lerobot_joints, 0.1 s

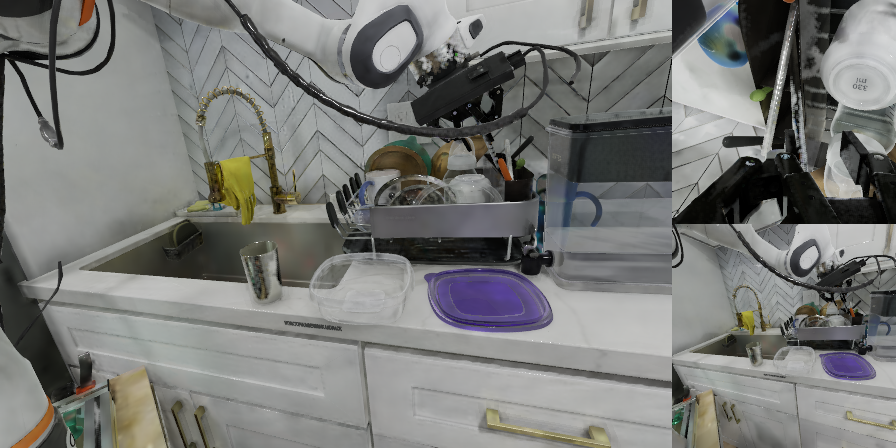R joints 5 16 -15 -96 16 151 -57, 784 -109 471, 62 -2 -78, -46 80 -39, 38. Camera 184 -480 557, 53 78 -33, 80 -59 -11
{"j1.pos": 5.4, "j2.pos": 16.3, "j3.pos": -15.4, "j4.pos": -96.4, "j5.pos": 16.4, "j6.pos": 151.1, "j7.pos": -56.5, "grip.pos": 43}

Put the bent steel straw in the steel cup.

{"j1.pos": 4.9, "j2.pos": 18.9, "j3.pos": -15.2, "j4.pos": -93.6, "j5.pos": 17.1, "j6.pos": 152.4, "j7.pos": -56.8, "grip.pos": 43}
